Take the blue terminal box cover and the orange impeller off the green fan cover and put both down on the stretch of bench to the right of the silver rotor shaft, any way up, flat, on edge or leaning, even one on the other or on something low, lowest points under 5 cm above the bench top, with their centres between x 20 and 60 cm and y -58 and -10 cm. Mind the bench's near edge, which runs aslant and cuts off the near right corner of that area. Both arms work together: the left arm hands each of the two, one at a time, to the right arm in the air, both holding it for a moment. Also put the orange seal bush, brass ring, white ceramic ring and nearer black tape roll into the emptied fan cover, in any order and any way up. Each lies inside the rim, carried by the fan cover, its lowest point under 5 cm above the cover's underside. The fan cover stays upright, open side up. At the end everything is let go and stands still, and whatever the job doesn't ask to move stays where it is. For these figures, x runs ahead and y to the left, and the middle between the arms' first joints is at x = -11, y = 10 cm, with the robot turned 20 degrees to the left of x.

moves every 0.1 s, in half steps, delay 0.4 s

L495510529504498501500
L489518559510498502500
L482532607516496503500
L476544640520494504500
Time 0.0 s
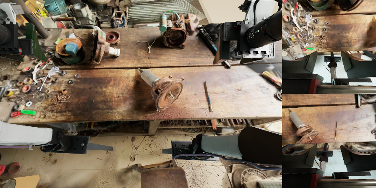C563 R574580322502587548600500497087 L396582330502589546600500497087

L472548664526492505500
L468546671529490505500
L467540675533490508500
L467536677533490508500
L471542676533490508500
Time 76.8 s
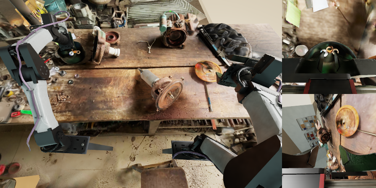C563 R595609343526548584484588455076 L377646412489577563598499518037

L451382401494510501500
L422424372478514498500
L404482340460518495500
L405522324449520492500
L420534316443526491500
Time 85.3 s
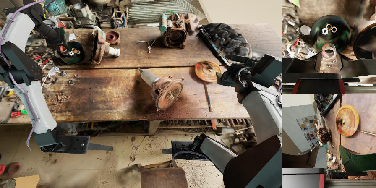C563 R595609343526548584484588455076 L380630394498590544599496511051

L492520521504492509490
L493512517504494509490
L493504515505494507490
L494502513505494507490
L496502511505494507490
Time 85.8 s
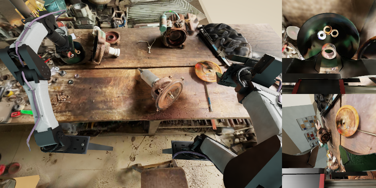C563 R595609343526548584484588455076 L381645396498592538599496514051

L496502511505494507490
L496500509503494507490
L494494509503496505490
L497492508
L501492506
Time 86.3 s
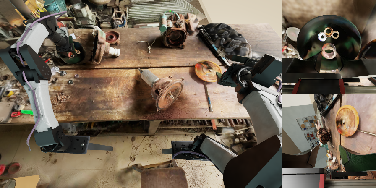C563 R595609343526548584484588455076 L380646397497592539599497516051

L501492506
L503494507
L503494507
L504498503
L504502499
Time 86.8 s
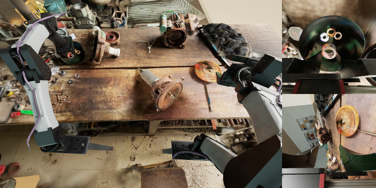C563 R595609343526548584484588455076 L379646397494592539598499518051

L505508497
L505508497
L503506496
L501506496
L501504496
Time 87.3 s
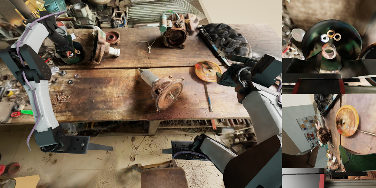C563 R595609343526548584484588455076 L378645399493591541598499518051

L501502496
L501502496
L501502496498500500514
L501502496498500500511
L501502496498500500510
L501502496
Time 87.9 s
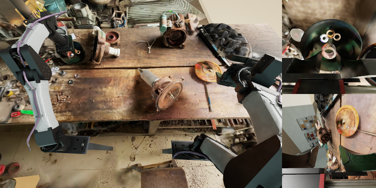C563 R595609343526548584484588455076 L379645399493591541598499518051

hold
hold
L501470494504500501500
L501436492508500501500
L502396490512500502500
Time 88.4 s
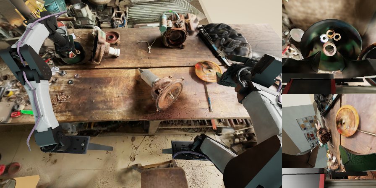C563 R595609343526548584484588455076 L379645399493591541598499518061

L502352490520500504500
L501334492524500504500
L501330496528500505500
L500362498524500504500
L501402496516500503500
L501432494510500502500
L501442494510500502500
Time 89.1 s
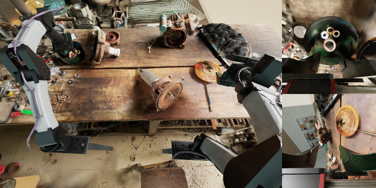C563 R595609343526548584484588455076 L379638397493591541598499518061

L501448496510500502500
L501448496510500502500
L501450496508500501500
L501458496508500501500
L500474498
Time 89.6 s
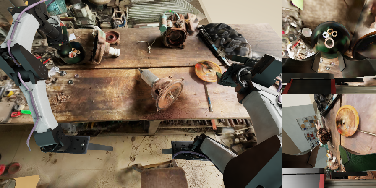C563 R595609343526548584484588455076 L379629397492589546598499518061

L500488502
hold
L500514502
L500514502
L500514502
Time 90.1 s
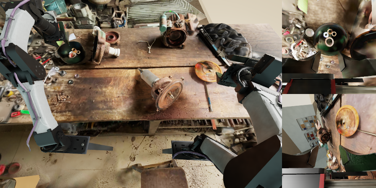C563 R595609343526548584484588455076 L379622396492586550598499518061

L499512504
L499510504
L499510504
L499508506
L499508504
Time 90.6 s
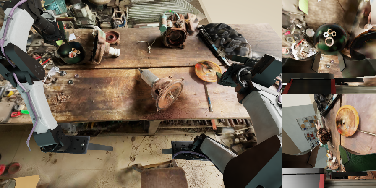C563 R595609343526548584484588455076 L379622396492586550598499518061

L499508504
L499508504
L499504504
L499504504
L500504502
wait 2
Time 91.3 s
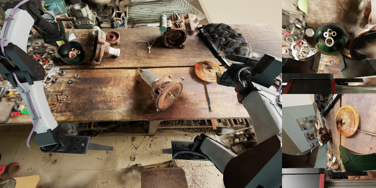C563 R595609343526548584484588455076 L379622396492586550598499518061

hold
hold
hold
hold
hold
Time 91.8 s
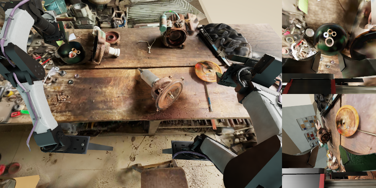C563 R595609343526548584484588455076 L379622396492586550598499518061

done
